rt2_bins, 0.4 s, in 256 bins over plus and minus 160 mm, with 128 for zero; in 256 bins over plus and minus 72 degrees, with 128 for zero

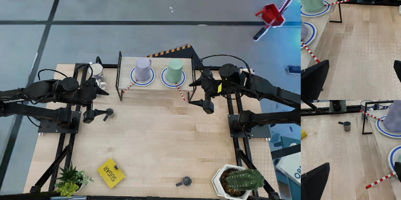R 71 -156 282, 7 83 -56, 100 -8 0, 79. L 24 213 268, 9 -82 -57, -99 -10 0, 78. Camera -289 16 1026, 40 1 -92, 2 -100 0

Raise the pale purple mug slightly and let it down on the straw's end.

0 92 89 121 127 127 129 0 128 128 128 128 128 128 1
